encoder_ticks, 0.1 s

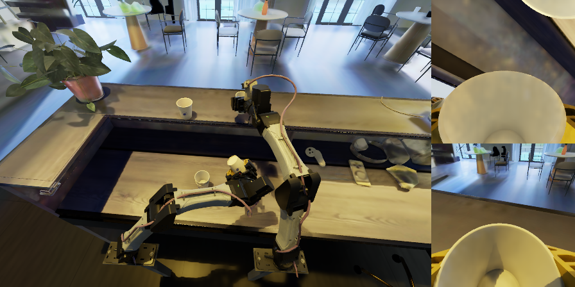R joints 17 112 122 -24 0 0, 558 -142 400, 93 27 -24, 28 -96 1, 67. L joints -71 130 114 -33 -71 93, 319 -135 205, 96 11 -25, -24 76 -60, 67. Camera -125 -44 857, 66 2 -75, 4 -100 1
2242,3326,3441,1773,2051,2046,67,1240,3531,3343,1669,1238,3110,67

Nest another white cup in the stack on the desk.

2242,3326,3441,1773,2051,2046,62,1256,3390,3188,1820,1309,2801,63
